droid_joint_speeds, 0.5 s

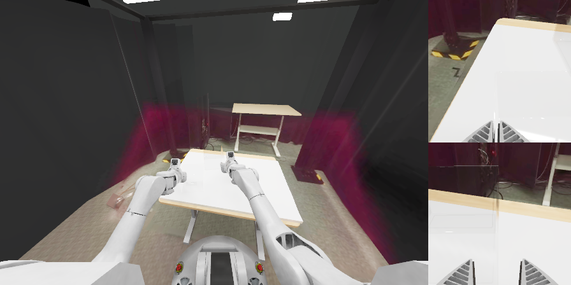R joints -58 9 -14 -89 2 -44 -12, 580 -51 86, 84 9 -53, 10 -100 -1, 45. L joints 70 14 5 -115 -32 59 27, 489 241 77, 78 6 -62, 6 -100 -1, 3. Base. Camera -117 27 664, 87 0 -50, 0 -100 0

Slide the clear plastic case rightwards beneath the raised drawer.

[0.00, 0.00, 0.00, 0.00, 0.00, 0.00, 0.00, 0.63, -0.05, 0.00, -0.05, -0.12, -0.14, 0.18, 0.12, 1.00, 0.000, 0.000, 0.000]
